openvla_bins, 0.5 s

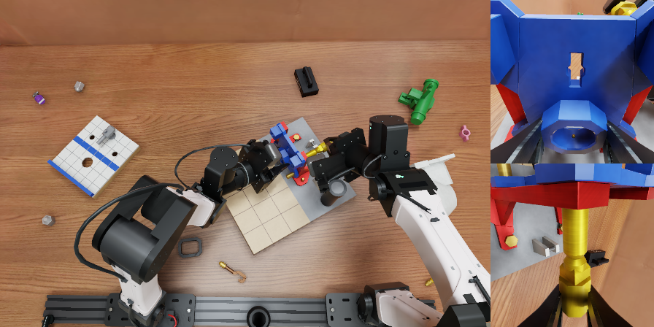R 192 -43 797, -37 -32 87, -34 -83 -45, 20. L 85 -12 850, 84 -34 41, 48 82 -31, 44. Camera 888, 0 -36 -93

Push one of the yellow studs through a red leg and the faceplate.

122 132 127 127 126 128 0 130 130 127 128 129 130 0
